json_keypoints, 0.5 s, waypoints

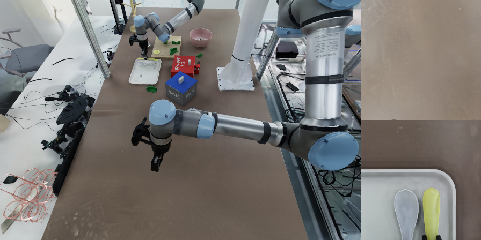R 703 -185 51, 0 0 -100, -4 -100 0, 15. L 475 804 275, 11 5 -99, -21 -97 -7, 87. Camera 377 1125 1005, 2 -58 -81, -100 -3 0
{"right": {"points": [702.6, -185.5, 170.7, 703.3, -168.1, 50.8, 701.8, -202.7, 50.7]}, "left": {"points": [461.2, 798.5, 394.6, 463.5, 752.2, 271.6, 486.1, 856.5, 279.3]}}

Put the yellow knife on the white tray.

{"right": {"points": [702.2, -186.7, 160.9, 702.5, -176.6, 40.9, 701.6, -196.8, 40.9]}, "left": {"points": [461.2, 798.5, 394.6, 463.5, 752.2, 271.6, 486.1, 856.6, 279.3]}}
